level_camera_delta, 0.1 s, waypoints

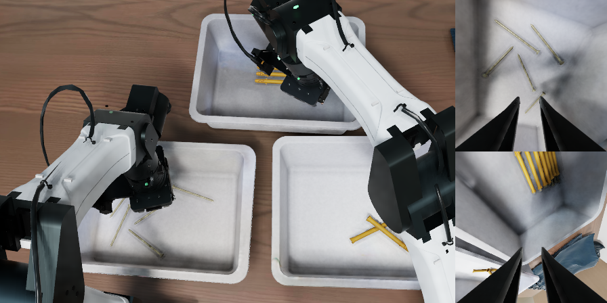R 95 745 425, 29 94 19, 53 -32 78, 28. L -202 808 254, -4 100 -4, -21 4 98, 30. Camera 873, -9 92 38, 100 10 0

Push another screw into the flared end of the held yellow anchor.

R513487476502519510502 L498505500501498502500
